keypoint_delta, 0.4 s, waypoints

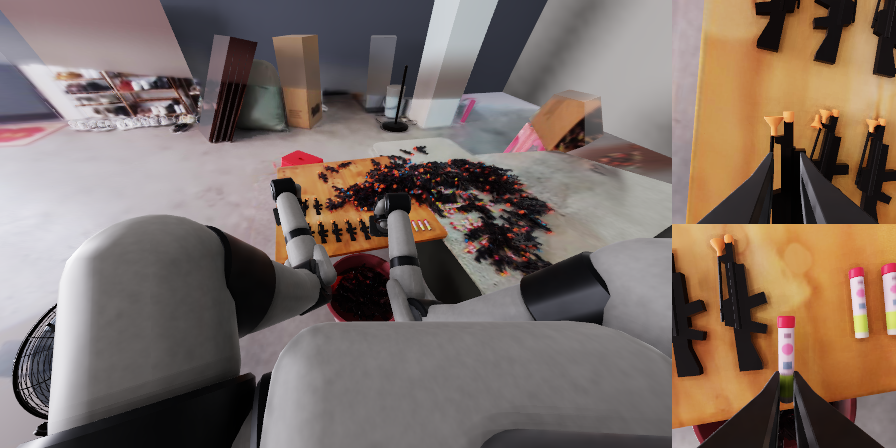R 152 572 507, -5 91 42, 100 6 0, 9. L -171 553 553, -2 90 44, 95 -11 28, 18. Base. Camera 1108, -1 72 70, 100 1 0

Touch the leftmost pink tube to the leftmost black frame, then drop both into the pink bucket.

R501491471442472513420474529 L511474479573481488607486513 B500500500
